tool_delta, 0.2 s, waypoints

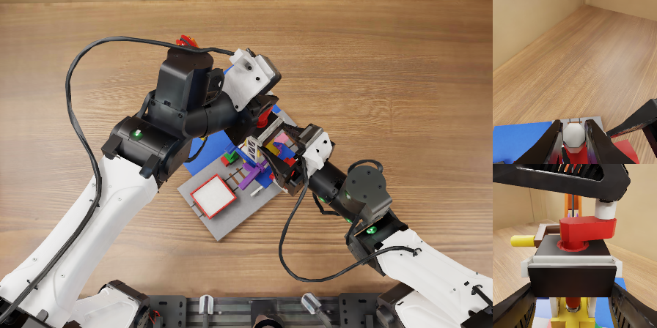R 41 669 263, -73 6 68, 68 0 73, 54. L 27 598 309, 73 49 48, 56 -2 -83, 15. Camera 890, -1 95 31, 100 1 0

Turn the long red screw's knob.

R500500500500500500494 L489487479498500502496
